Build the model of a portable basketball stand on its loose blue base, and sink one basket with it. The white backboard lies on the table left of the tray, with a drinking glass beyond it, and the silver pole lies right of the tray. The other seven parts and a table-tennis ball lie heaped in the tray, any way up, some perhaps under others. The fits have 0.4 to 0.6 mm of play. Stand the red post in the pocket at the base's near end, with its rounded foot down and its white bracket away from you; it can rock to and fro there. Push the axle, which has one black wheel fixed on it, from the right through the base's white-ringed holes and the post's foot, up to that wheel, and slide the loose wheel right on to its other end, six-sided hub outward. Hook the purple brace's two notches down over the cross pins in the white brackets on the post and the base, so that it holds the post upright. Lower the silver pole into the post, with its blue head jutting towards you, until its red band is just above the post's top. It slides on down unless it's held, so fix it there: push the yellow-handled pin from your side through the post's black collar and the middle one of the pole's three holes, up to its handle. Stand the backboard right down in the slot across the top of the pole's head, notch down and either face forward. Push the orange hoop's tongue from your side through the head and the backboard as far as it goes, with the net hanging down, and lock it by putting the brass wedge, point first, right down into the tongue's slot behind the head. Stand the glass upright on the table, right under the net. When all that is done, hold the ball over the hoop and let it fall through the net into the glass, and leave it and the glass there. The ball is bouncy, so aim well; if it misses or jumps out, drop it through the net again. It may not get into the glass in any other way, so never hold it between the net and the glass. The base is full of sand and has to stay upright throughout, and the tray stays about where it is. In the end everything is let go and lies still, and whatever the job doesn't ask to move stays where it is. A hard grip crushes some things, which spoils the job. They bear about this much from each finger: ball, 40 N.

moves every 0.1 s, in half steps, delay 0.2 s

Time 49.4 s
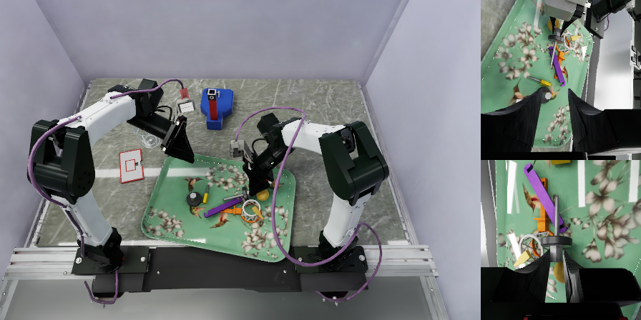C558 R512704352434568468502544590018 L474677365586546479514439422037

R495460510508500503490
R497468510507500502490
R496470512508500503490
R494470513508500503490
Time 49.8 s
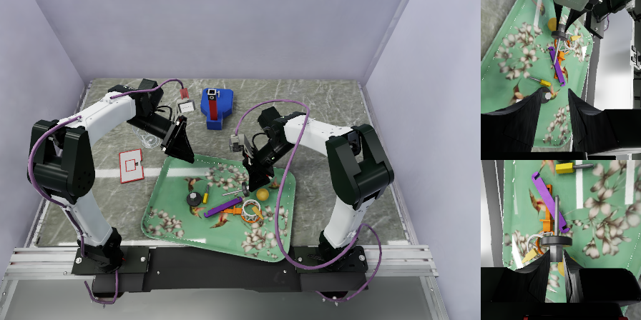C558 R512699352434568469502543590018 L474677365586546479514439422037

R495470515508500503490
R494472513508500503490
R497480510508500503490
R499492503
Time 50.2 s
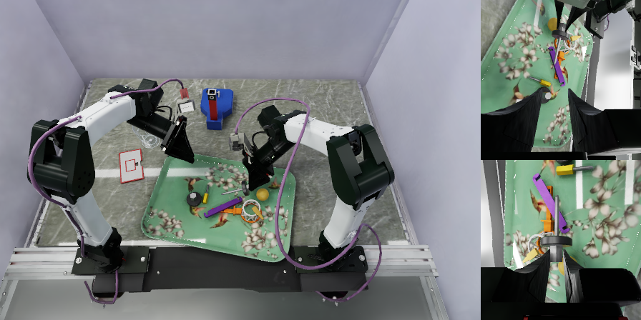C558 R512697353433568470502542591018 L474677365586546479514439422037

hold
R502506499
R502506499
R502506499
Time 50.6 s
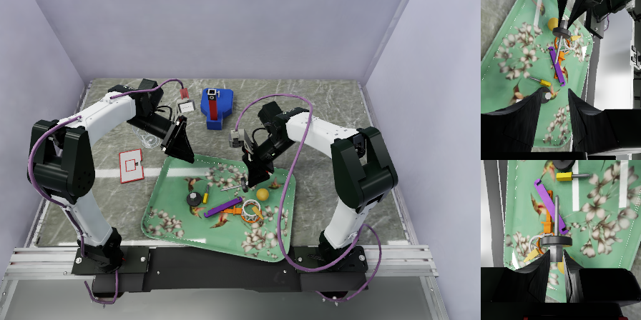C558 R511695354432568472501539592018 L474677365586546479514439422037

R502506499
R502506499
R502504499
R499506498
R501506497
R502504499
R512498497506492504490 L498508518507500502500
R523490493512486508490 L497514536516500502500
R541474495529480519490 L495526571528500506500
R558460499541480529490 L495536607542498507500
R564454516556486538490 L492540643555496509500
R558456533562492544490 L490540665563496507500
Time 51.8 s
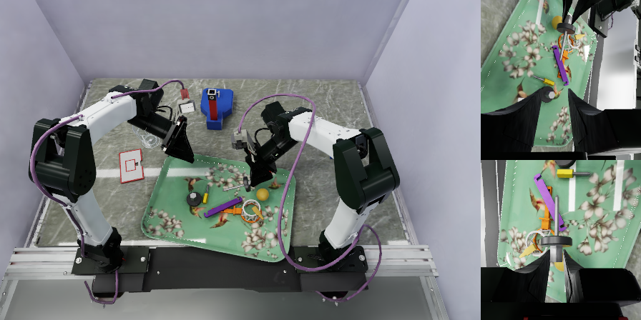C558 R515694355432568473495532595018 L473679367585549481516441421037

R538478554561498547490 L490538676568494508500
R522496573560500548490 L490538682568494510500
R503504589561498547490 L490538682569494512500
R491502598564494548490 L491534684569492512500
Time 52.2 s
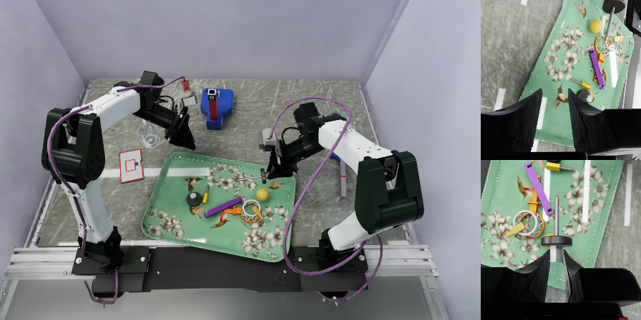C558 R526690359422562492493505600018 L471688386583555494521459411037

R480500607564488543490 L489528670564492509500
R476500608565484541490 L489522653558492510500
R473502618562486532490 L491510620546494508500
R472502625559488524490 L494500595538496504500
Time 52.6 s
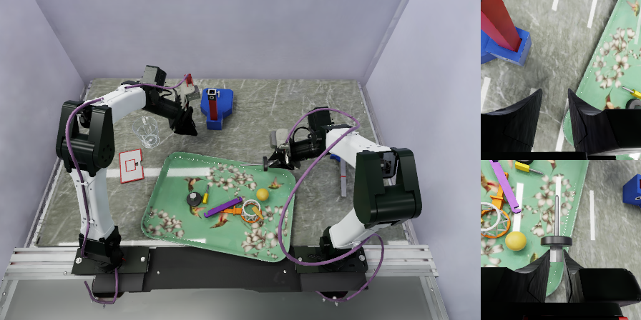C558 R527694372413549506495478597018 L470697407580559510526481405037

R473510639546496514490 L499488569530498501500
R472510657539504506490 L500482554526500501500
R469506673530512501490 L500478545522500500500
R470512675522522496490 L501478540519500499500
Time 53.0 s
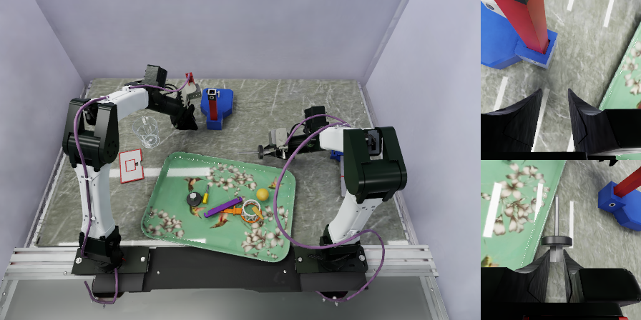C558 R525700388410541512494460591018 L469700415578560518529491405037

R463518658512526493490 L500480539517500500500
R461524642506528493490 L499480537517500500500
R459516609505522496490 L500482532515500500500
R460508584506518498490 L499490520511500500500
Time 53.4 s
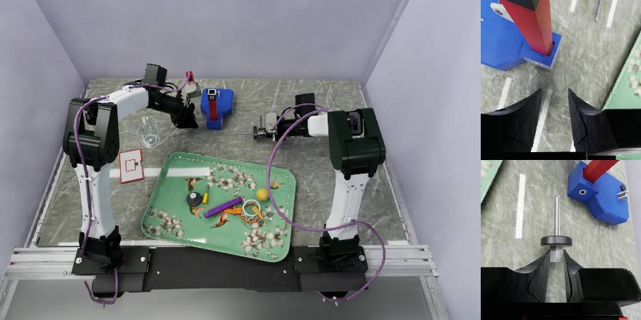C558 R521706411412542522499453588018 L469700417578559520529494404037

R466496554507512502490 L499498509
R470488540507508502490
R479484530508504503490 L499504498
R488482529508504503490 L500504496
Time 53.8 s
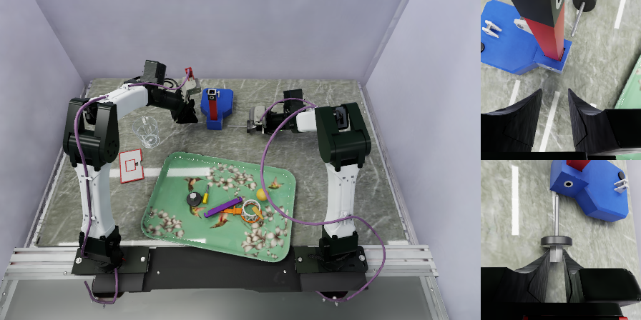C558 R516710420415545527503453588018 L469697421578558524529500404037

R491484525508502503490 L500504496
R490486523508502503490 L500502496
R490486523508502503490 L500502496
R492486523508502503490 L500502496
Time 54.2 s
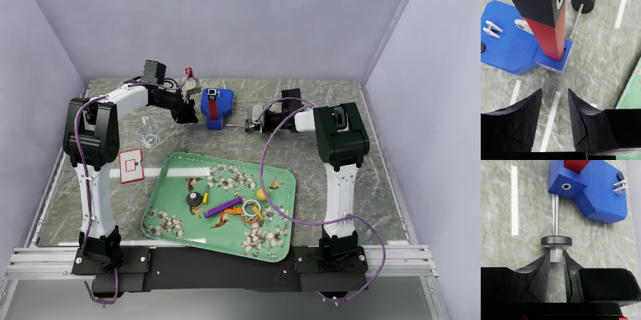C558 R515710421415545528504453588018 L469698421578558524529501404037

R491486521508502503490 L500502496
R492490514 L500502496
R494494507 L500502496
L500502496
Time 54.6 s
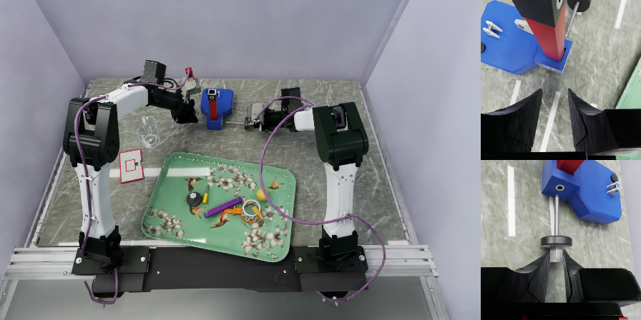C558 R515708424415543530505451587018 L469698421578558524529501404037

L500502496
L500502496
L500502496
L499502496
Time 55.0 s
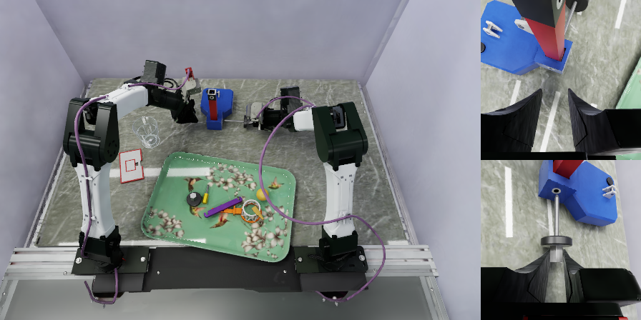C558 R514708424415543530506450586018 L469698421578558524529500404037

L500502496
hold
L499502496
L499502496
R499502498
R496504500
R494504500
R491502499
R491500499
R492496501
R494494502
